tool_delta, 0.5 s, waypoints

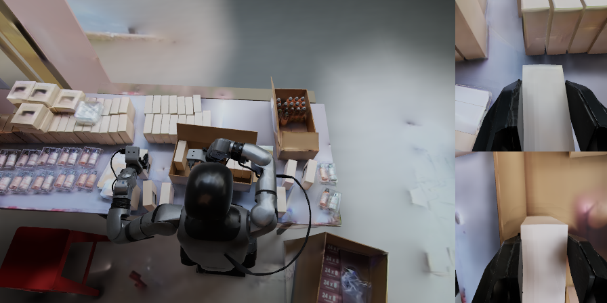R -88 966 413, -38 92 -9, 14 16 98, 33. L -343 966 488, 5 50 86, 100 0 -5, 33. Camera 1058, 1 89 46, 100 -1 0

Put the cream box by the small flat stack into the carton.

R501496497501500499515 L557532479498504501467
